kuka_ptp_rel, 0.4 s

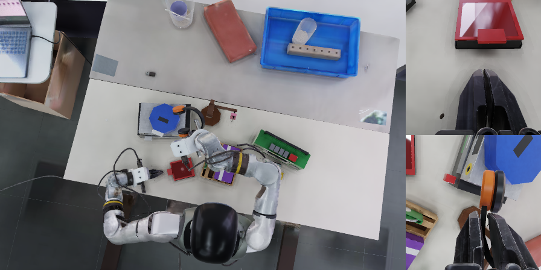R joints -112 -23 71 3 26 52 58, 291 99 197, 29 33 -90, 80 43 42, 7. L joints 16 54 -2 19 -34 -33 -74, 160 207 12, 33 -84 -43, -93 -37 0, 0. Camera 106 41 1333, 16 2 -99, 14 -99 0

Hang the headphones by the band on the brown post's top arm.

R: PTP_REL {A1 -3.32, A2 -4.40, A3 9.68, A4 -8.86, A5 -7.27, A6 -4.60, A7 2.02}
R: GRIP(0.0)
L: PTP_REL {A1 0.00, A2 0.38, A3 -0.55, A4 0.08, A5 -0.39, A6 -0.28, A7 0.35}
